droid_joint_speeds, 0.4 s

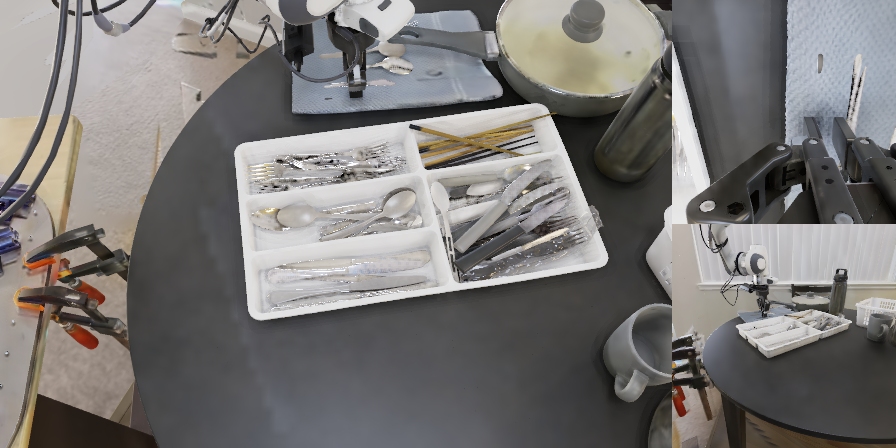R joints 31 54 3 -91 -6 147 39, 577 380 37, 4 0 -100, -1 100 0, 16. Camera 517 -243 766, 1 45 -89, 100 -6 -2

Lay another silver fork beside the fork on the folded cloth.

[-0.09, -0.61, 0.02, -0.70, 0.04, 0.08, 0.00, 0.81]
